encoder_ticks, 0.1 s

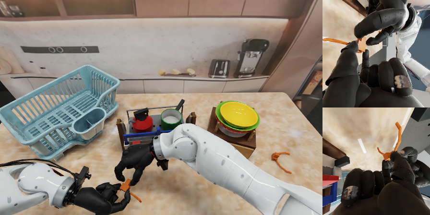R joints -53 -70 30 -76 -30 -39 31, 315 109 112, -74 28 -62, -45 -88 15, 24, tips -4 -136 184, -6 -163 184, -10 -140 106, 3 -137 95, 18 -130 87. L joints 46 -23 1 -98 134 30 55, 293 118 109, 53 -45 -72, -47 -86 19, 23, tips -4 137 181, -2 171 177, -15 141 92, 4 140 85, 17 139 82. Camera 92 -13 692, 70 2 -71, 2 -100 -1
1444,1246,2386,1178,1704,1609,2396,24,-4,-136,184,-6,-163,184,-10,-140,106,3,-137,95,18,-130,87,2568,1784,2059,938,3570,2385,2669,23,-4,137,181,-2,171,177,-15,141,92,4,140,85,17,139,82

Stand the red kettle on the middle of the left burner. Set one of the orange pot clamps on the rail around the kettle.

1442,1246,2386,1183,1700,1606,2391,25,-3,-136,183,-5,-163,183,-10,-140,106,3,-137,95,18,-130,87,2568,1784,2059,938,3570,2385,2669,0,-4,137,181,-2,171,177,-15,141,92,4,140,85,17,139,81
